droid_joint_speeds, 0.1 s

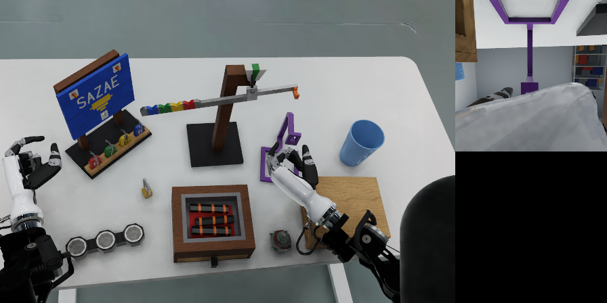R joints 12 -1 60 77 88 -11 -14, 484 -72 73, 94 -13 -31, 14 99 0, 50, tips -45 113 187, -45 182 203, -49 123 148, -68 130 137, -88 137 128. L joints -16 35 -42 -61 14 24 -35, 484 424 86, 83 -50 26, 53 84 -8, 23, tips 36 114 189, 39 174 200, 43 125 148, 65 130 140, 85 134 133. Camera 21 201 850, 50 -15 -86, -7 -99 13

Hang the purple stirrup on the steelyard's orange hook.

[0.04, -0.01, 0.00, -0.06, 0.00, 0.00, -0.02, 0.50, 0.000, 0.000, 0.000, 0.000, 0.000, 0.000, 0.000, 0.000, 0.000, 0.000, 0.000, 0.000, 0.000, 0.000, 0.000, 0.00, 0.00, 0.00, 0.00, 0.00, 0.00, 0.00, 0.69, 0.000, 0.000, 0.000, 0.000, 0.000, 0.000, 0.000, 0.000, 0.000, 0.000, 0.000, 0.000, 0.000, 0.000, 0.000]
